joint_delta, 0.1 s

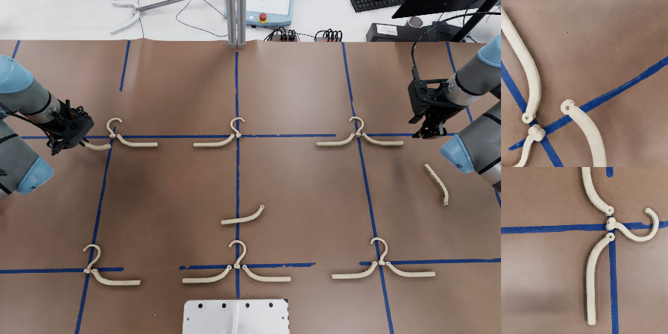R joints 62 -77 91 -79 128 -51, 562 -530 106, 0 0 -100, 100 -5 0, 45. L joints -53 -109 -86 -106 -122 73, 566 448 54, 2 5 -100, -86 51 0, 11. Camera 190 -22 798, 36 -3 -93, -3 -100 2

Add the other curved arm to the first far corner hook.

R500500500500500500499 L495497511501495402489
